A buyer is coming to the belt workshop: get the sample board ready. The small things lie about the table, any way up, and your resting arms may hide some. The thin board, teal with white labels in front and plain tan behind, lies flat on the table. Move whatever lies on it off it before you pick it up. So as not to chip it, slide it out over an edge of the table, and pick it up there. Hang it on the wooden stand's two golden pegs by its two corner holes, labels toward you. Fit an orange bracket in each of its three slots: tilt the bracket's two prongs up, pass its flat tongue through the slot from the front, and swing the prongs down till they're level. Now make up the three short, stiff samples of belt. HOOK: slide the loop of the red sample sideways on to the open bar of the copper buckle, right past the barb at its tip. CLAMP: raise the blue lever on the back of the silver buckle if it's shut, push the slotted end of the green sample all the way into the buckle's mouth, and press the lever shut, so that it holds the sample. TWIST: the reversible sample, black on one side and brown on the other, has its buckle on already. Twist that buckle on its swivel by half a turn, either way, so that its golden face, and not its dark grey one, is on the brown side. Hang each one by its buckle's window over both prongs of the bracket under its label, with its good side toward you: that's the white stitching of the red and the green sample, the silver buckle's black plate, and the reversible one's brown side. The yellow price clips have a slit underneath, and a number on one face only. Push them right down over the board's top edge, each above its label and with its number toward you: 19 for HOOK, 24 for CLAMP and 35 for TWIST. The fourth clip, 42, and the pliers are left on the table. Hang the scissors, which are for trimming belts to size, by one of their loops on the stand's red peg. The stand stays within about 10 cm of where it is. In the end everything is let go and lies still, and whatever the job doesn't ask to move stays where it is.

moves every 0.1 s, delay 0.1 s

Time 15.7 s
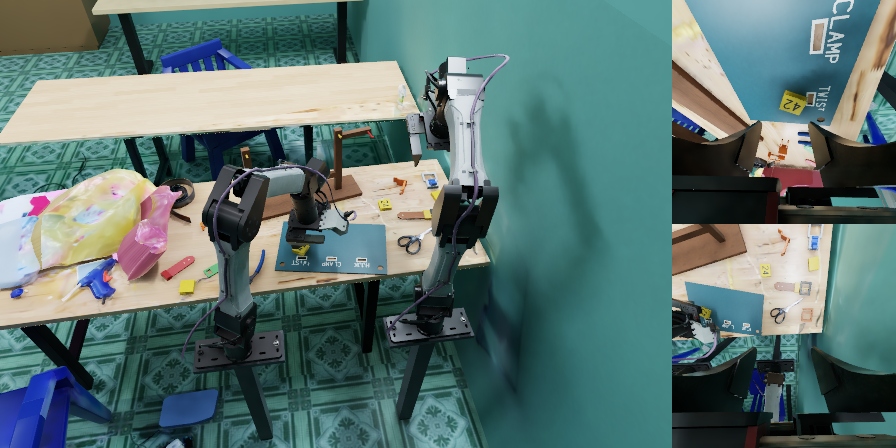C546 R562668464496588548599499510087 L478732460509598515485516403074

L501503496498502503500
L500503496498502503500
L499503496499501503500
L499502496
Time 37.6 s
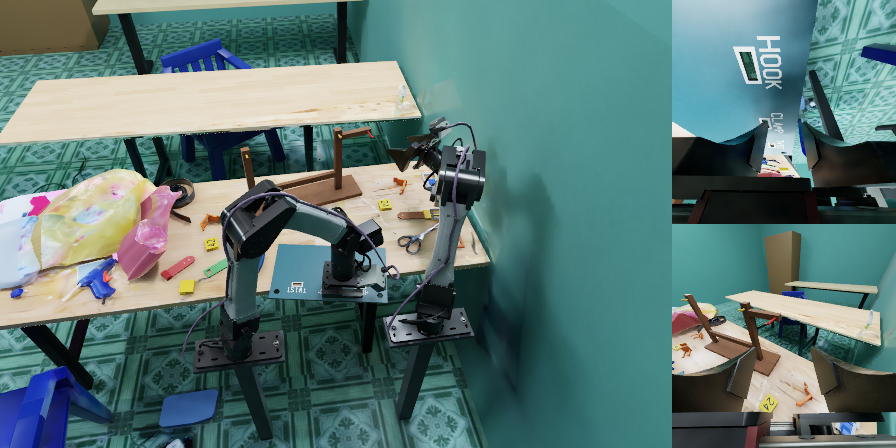C546 R549690513431476569570503571087 L499745419500600501494501400054

L501502500
hold
hold
L500501501499500501487
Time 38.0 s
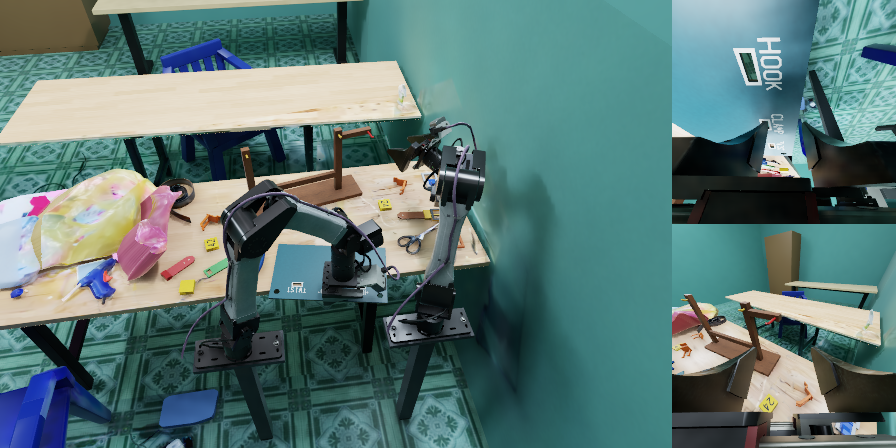C546 R549690513431476569570503571087 L499745419500600501494501400054

L499500502499500501487
L499500502499500501481
L500498502499500501487
L500498502499500501488
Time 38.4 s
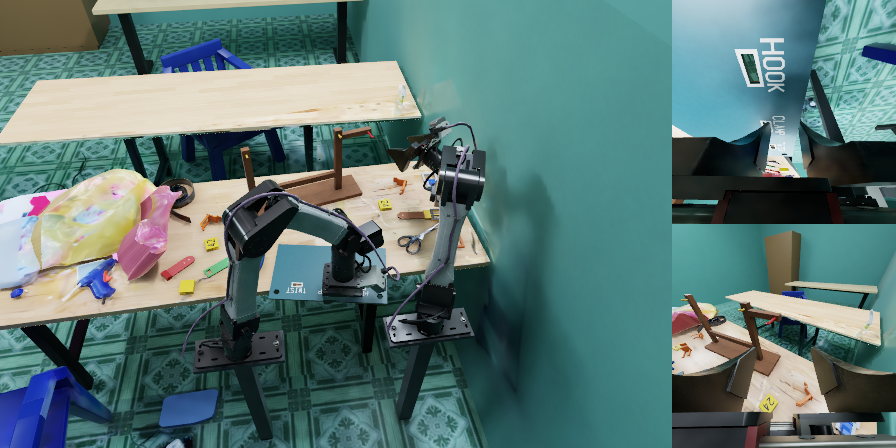C546 R549690513431476569570503571087 L498746419499600501494501400043

L500498502499500501488
L500498502
L500498502
L500498501
hold
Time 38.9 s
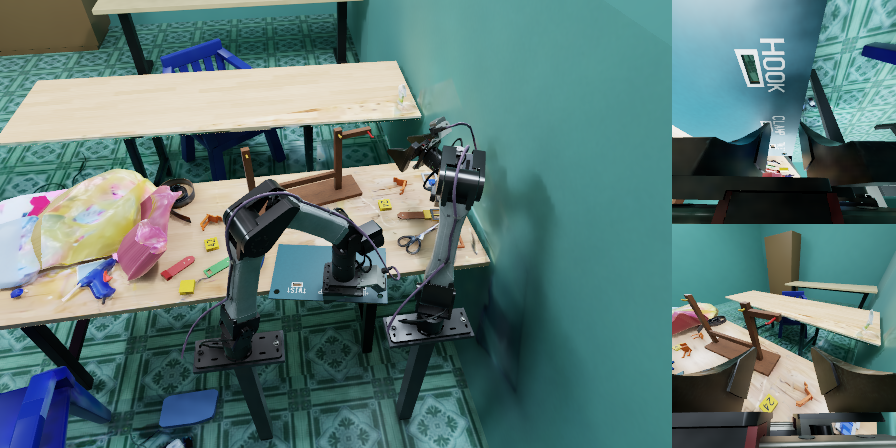C546 R549690513431476569570503571087 L499746419499600500494500400043

hold
hold
hold
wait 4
L498496498
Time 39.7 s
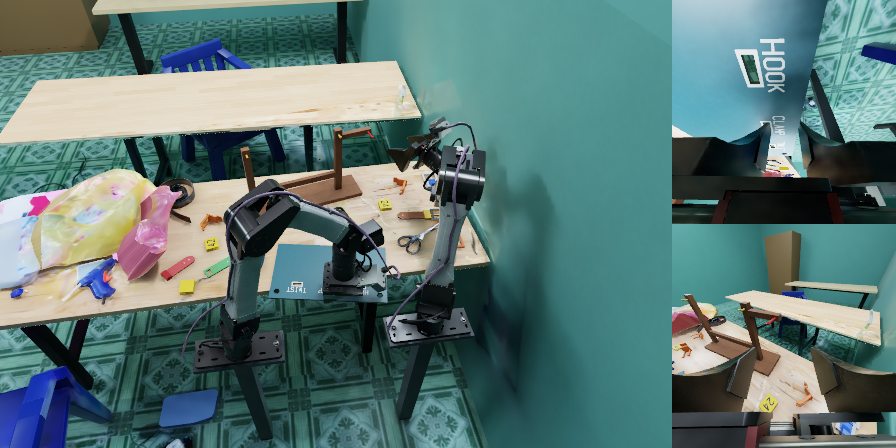C546 R549690513431476569570503571087 L498746419499600500494500400043

L495493497499501501490
L496484498
L497476499500501499490
L499474501
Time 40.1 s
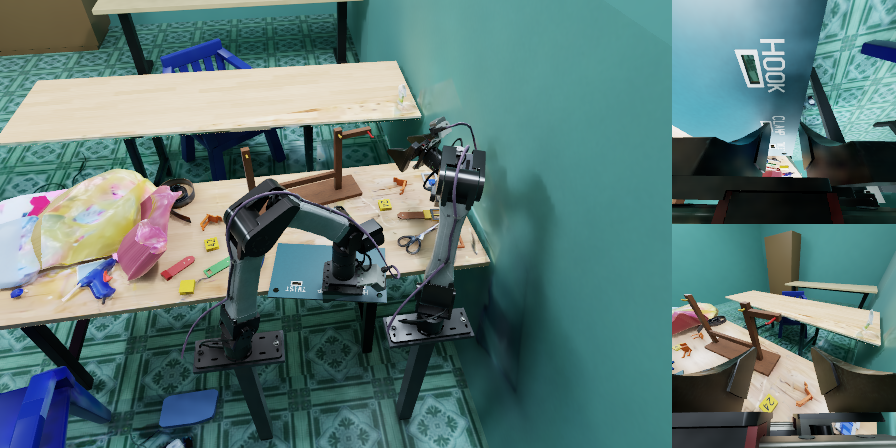C546 R549690513431476569570503571087 L498745419497600499494499400043

L501474504
L504477507502500497490
L505481507502500497490
L504486505503500497490
